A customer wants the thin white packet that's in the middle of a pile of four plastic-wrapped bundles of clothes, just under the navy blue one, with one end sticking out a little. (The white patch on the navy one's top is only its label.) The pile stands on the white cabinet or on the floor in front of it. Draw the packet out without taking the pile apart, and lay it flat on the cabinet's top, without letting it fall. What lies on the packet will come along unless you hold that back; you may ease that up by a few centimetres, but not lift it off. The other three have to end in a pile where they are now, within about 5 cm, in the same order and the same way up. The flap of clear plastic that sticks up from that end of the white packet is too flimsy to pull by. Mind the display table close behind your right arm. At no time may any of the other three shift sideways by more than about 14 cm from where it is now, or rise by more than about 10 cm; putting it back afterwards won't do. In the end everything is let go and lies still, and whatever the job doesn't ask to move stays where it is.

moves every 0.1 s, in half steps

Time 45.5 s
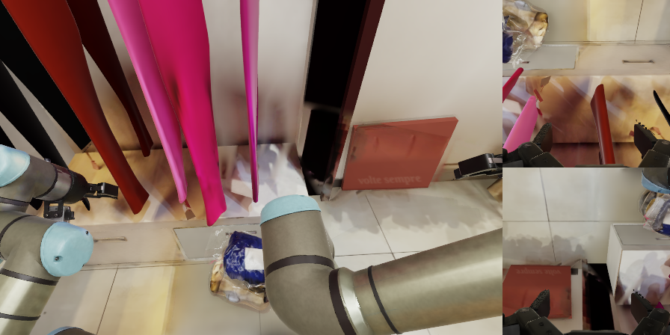C546 R617607343498588547400500497087 L392644362498588548400500496088

R495530507498496512500 L526518505493498495500
R492560513499494522500 L551534511485496490500
R483606524497488538500 L592562518474494487500
R476630529494486546500 L612574521468492486500
R469652534491484551500 L633588519466488485500
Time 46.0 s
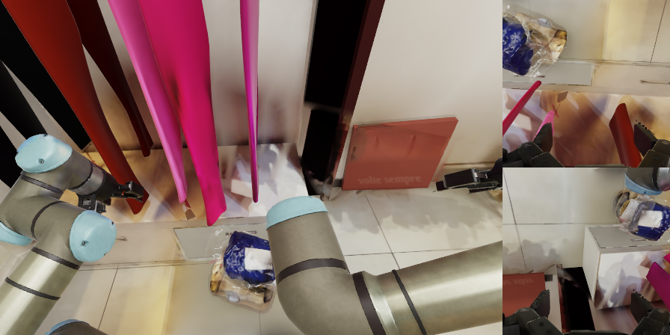C546 R614627348474586544403476490087 L408655365504595532401508490088

R469656534492484549500 L637588518465484487500
R467658534492486545500 L642592512467482494500
R465658536492486543500 L642592512468480496500
R461658533491488539500 L641590504472476500500
R461658533493488535500 L641588502475474503500
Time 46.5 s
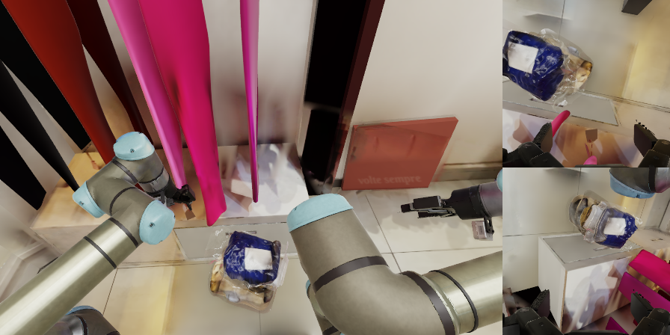C546 R606663355441574534419444483087 L440676368505599509404507473088

R456656531494492531500 L642588496477472509489
R454654528494494531500 L642586494480470512489
R446654525494496531500 L641588488484466514474
R445654523494498533500 L641588484488464515484
R437652520494502533500 L639590482492460515466
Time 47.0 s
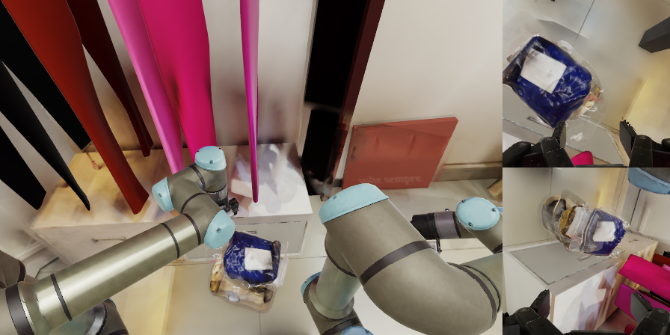C546 R595698361423558528437424483087 L472696365495600495414493449061

R435650518494504533500 L638592479496458514480
R428646513494506531500 L634596479501452510463
R424646510494508529500 L634598479505446507479
R417642501492508529500 L631602483510440501468
R412640497490508529500 L629606484512440498483
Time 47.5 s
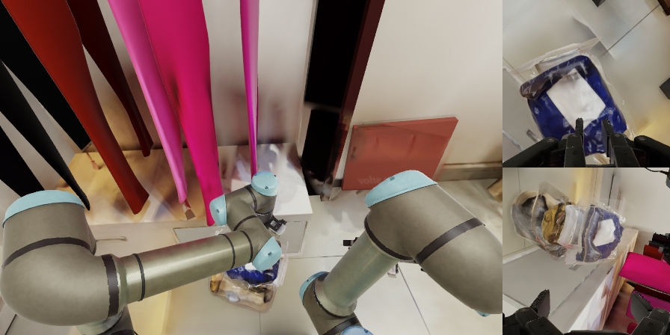C546 R578731363413539530457410491087 L503718361492600495443491418016

R404632492490508529500 L612606488511450491478
R396628493490510529500 L600604489509462489492
R386618489490512529491 L572594491505476491493
R379612486490514529491 L556586491505484493500
R381594481491512525484 L527566495502490496500
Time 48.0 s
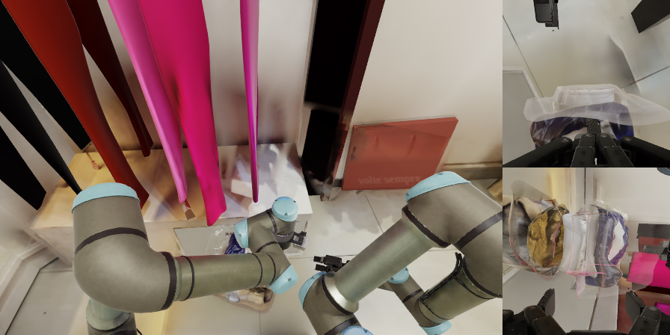C546 R553759361409521536477403501078 L522740359500600500465500407000

R388584476491510519493 L517552496502492498500
R407564474493506511492 L504526501
R418552475495504507500 L502512500
R442534480
R456524484
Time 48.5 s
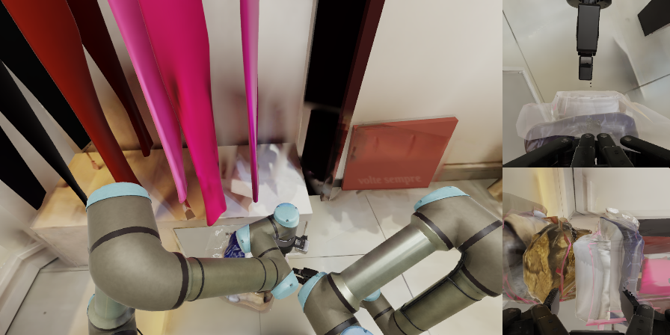C546 R535772356409516539485401506070 L523744359500600500467500406000

R479512493
R490506497
hold
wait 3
R487504506503502508500 L494510503500498500500
R476508513506502517500 L489520507500496500500
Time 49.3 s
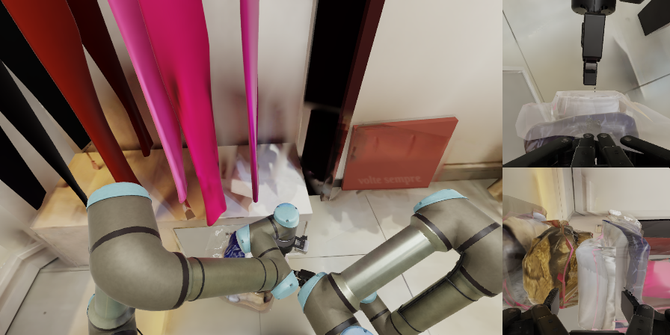C546 R532773355409515539486401505070 L523745359500600500467500406000

R466510516507502521494 L485528508
R468512514508500519494 L487528506500496500500
R466508514506500513491 L491528505
R463506517505500509500 L494526503
R466500514501500504494 L496522501
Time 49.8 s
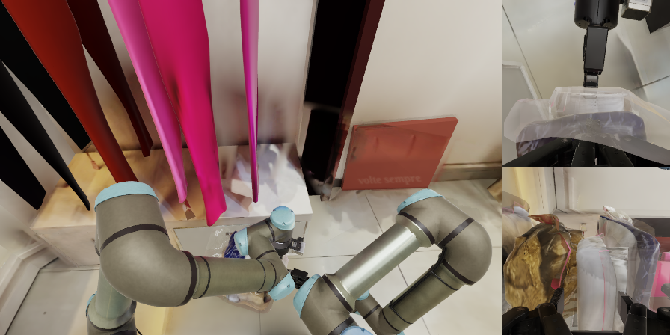C546 R524775359408500540500400500060 L520751360500600500470500405000

R472500513 L496518499
R485500506500500500460 L498512500
R494500503500500500460 L498508500
R500500500500500500460 L498504500
R500498498500500500460
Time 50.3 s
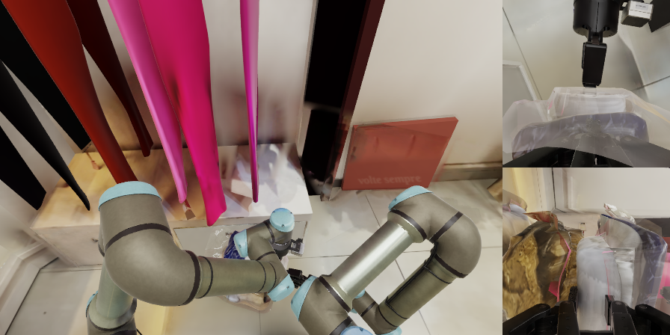C546 R521775360408500540500400500030 L520753361500600501470500405000

R498498498500500500470
R498498500500500500470
R498500500500500500470
hold
hold
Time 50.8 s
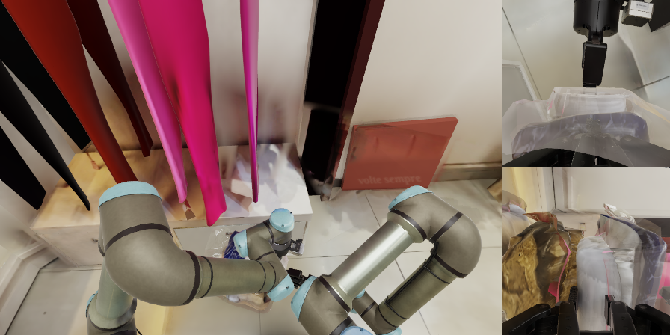C546 R521775360408500540500400500029 L520753360500600500470500405000

hold
R508498497 L506500497
R515498494 L513498496
R524496489498500498490 L515496494
R528494487497500496490 L513496496
R532492488497500494490 L506494497
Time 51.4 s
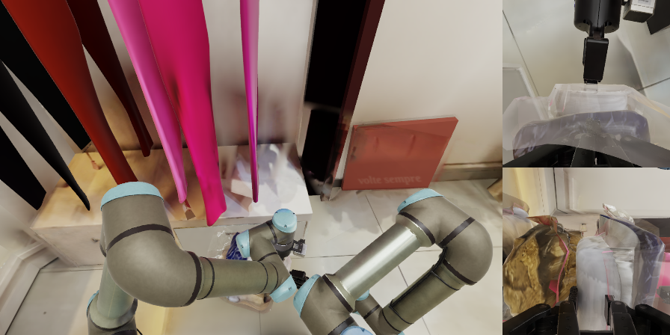C546 R525775358408502540498400501029 L522753360500600500470500405000

R532494488497500494490 L502494500
R532492488497500494490 L496494499
R532492488497500494490 L496494501
R532490488497500492490 L496492503
R530490488497500492490 L494492503
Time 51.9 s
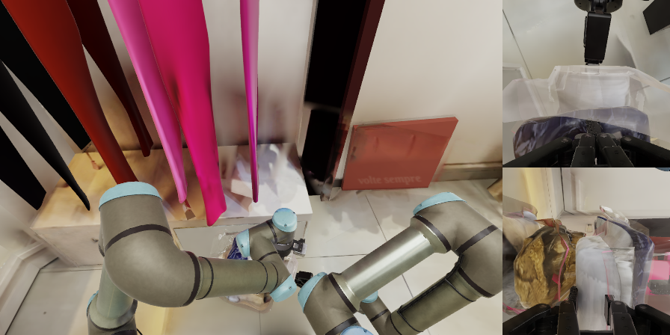C546 R532773355408508540493400503029 L522752360500600500470500405000

R530488488495500489490 L489490505
R532488488495500489490 L485488506
R534486486496502487490 L485492508
R536486486496502487490 L485494506
R540482483494500485490 L498486502
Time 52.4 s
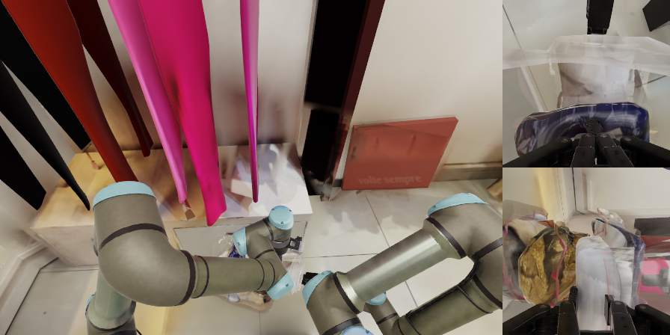C546 R538770352410516540485401507029 L519751361500600500470500405000

R545480482492500483490 L508474497
R549474480491500479490 L525454491
R551472478489500476490 L532442488
R555470479489500472490 L527450491
R553470479487500472490 L517468494
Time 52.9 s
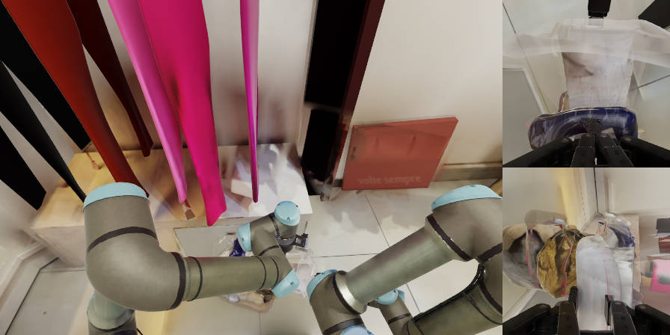C546 R550764347415536537467407515029 L523742359499600500470500405000

R549468480489500472490 L508486499
R545470482487500472490 L506490499
R555454495497494475490 L502460500
R567438509505486478490 L500428500
R573420542516472500490 L492406497500500498514
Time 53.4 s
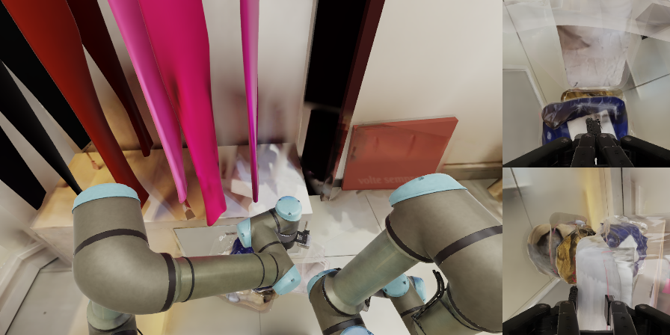C546 R563753346421552532450415515029 L523734359499600500470500405001

R566416567520464517490 L483412492500500498510
R551422589513464540490 L471422488500500498531
R537430591504468549490 L468430486500500500519
R527442604493470554490 L464444485500500500538
R527446616493470552490 L464450485500500500525
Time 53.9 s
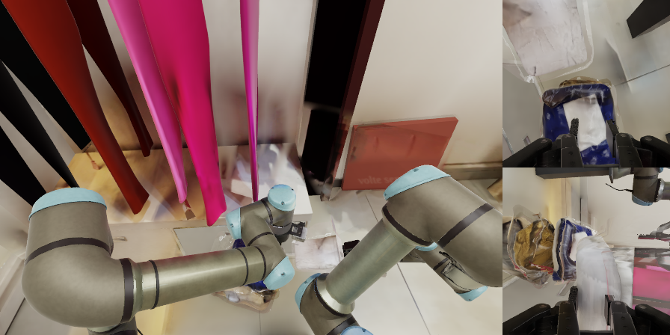C546 R573736366403521511479402500029 L516718356499600500470500405036

R521462634495474542490 L469460488500500498528
R516474641498478534490 L473464490500500500519
R507490650501482520490 L485478494500500500510
R503496650504486513490 L494488497
R491504650503492504490
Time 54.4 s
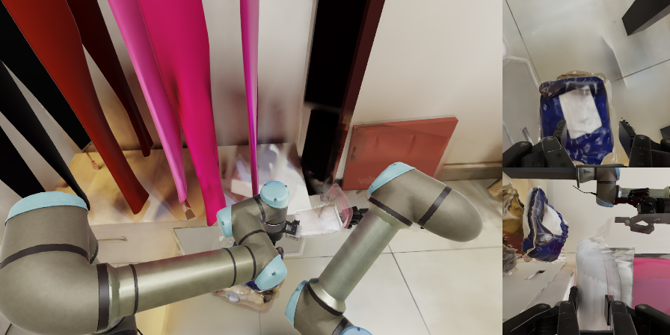C546 R576732399400501495499400499029 L512713354499600500470500405060

R481508649499498504490
R469516643
R465520635498502504490
R462526610
R464528590500502500490
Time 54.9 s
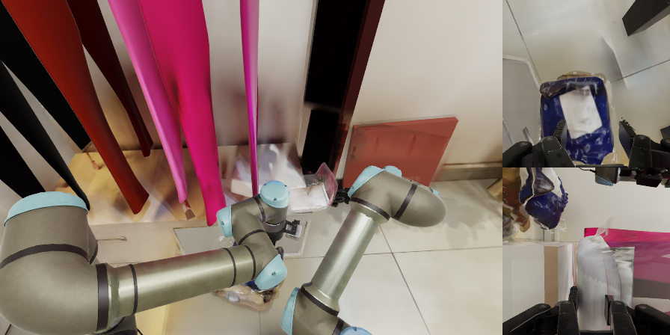C546 R569736428400498496502400500029 L512713354499600500470500405060

R470524561
R476520545501500496490
R487510523
R495506511
hold
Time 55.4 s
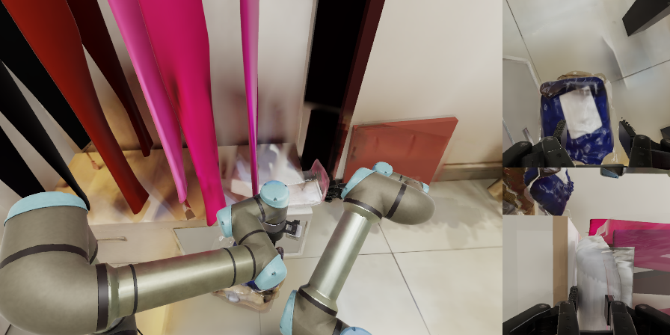C546 R565739436400500496500400500029 L512713354499600500470500405060

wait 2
R500506502
R500512502
R500514500
R500510500
R500506500500500500522
R502504500500500500523
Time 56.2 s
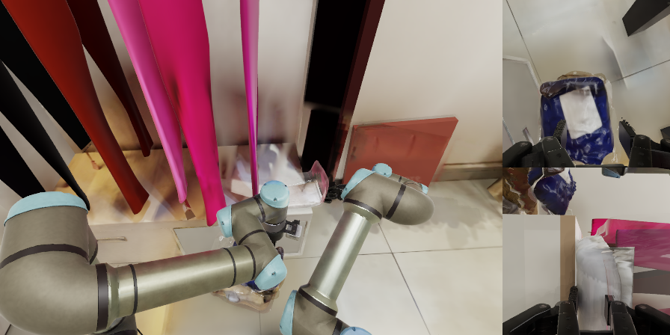C546 R566741436400500496500400500033 L512713354499600500470500405060

R506502501500500500527
R512502502500500500519
R528500500500500500506
R542500501
R538496501500500500477
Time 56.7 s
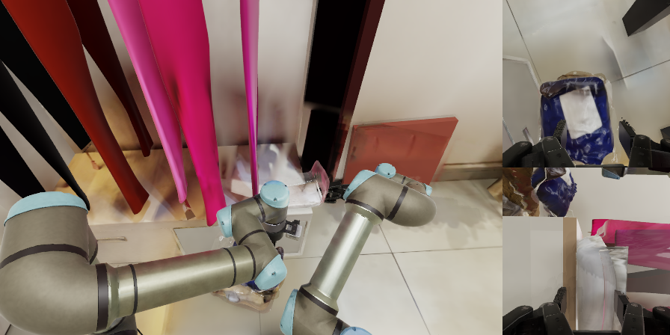C546 R571741436400500496500400500054 L512713354499600500470500405060

R528494502500500500478
R502492498500500500460
R488492498500500500472
R458496497500500500474
R444494499500500500487
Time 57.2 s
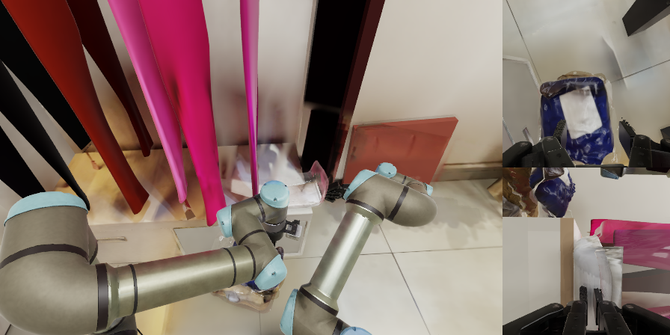C546 R569740436400500496500400500008 L512713354499600500470500405060

R432496497
R432496497
R446498497
R464498499
R486496500
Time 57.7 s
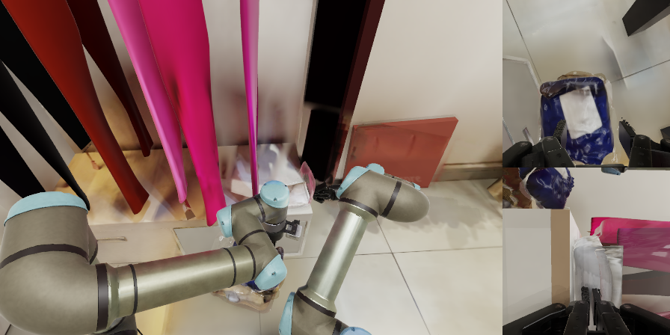C546 R557740435400500496500400500005 L512713354499600500470500405060

R494496501
hold
hold
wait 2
R516494500500500500514
R532492502500500500506
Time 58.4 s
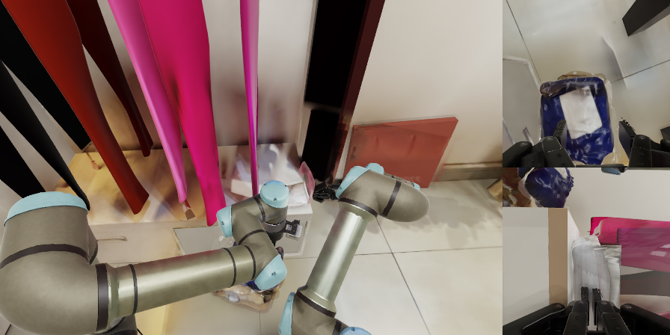C546 R558739436400500496500400500012 L512713354499600500470500405060

R568488503500500500525
R590492504500500500514
R591492502500500500540
R572492501500500500534
R538496499500500502528
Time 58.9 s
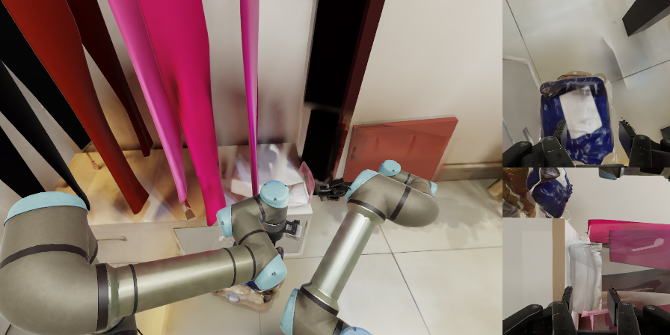C546 R574736436400500496500400500047 L512713354499600500470500405060

R518500498500500502519
R502504498500500500507
hold
hold
hold
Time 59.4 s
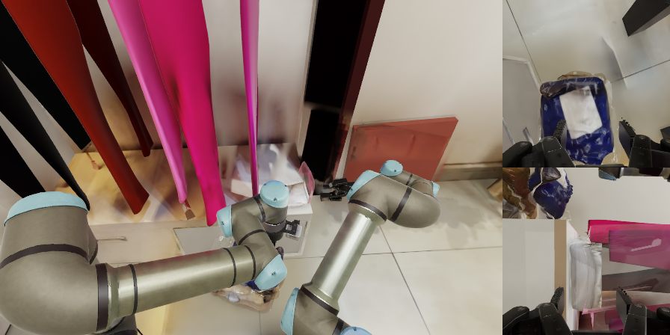C546 R575737436400500496500400500060 L512713354499600500470500405060

hold
hold
hold
hold
hold
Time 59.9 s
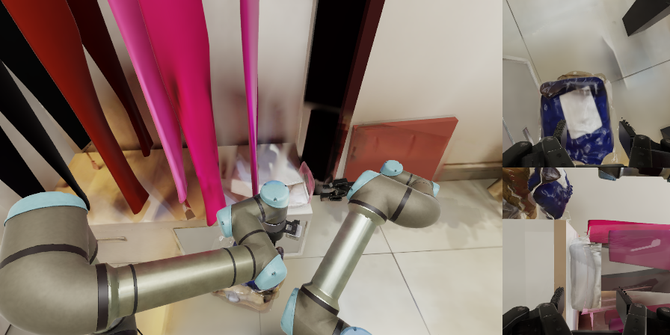C546 R575737436400500496500400500060 L512713354499600500470500405060

hold
hold
hold
hold
hold
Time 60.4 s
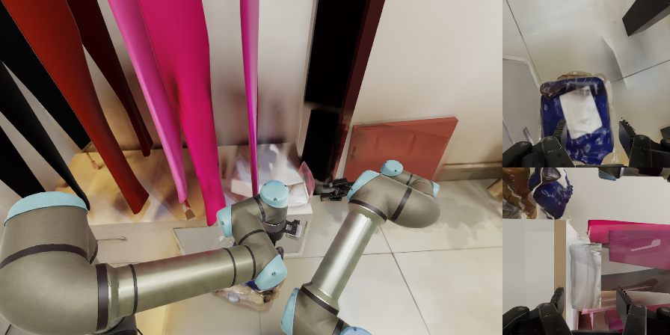C546 R575737436400500496500400500060 L512713354499600500470500405060

done
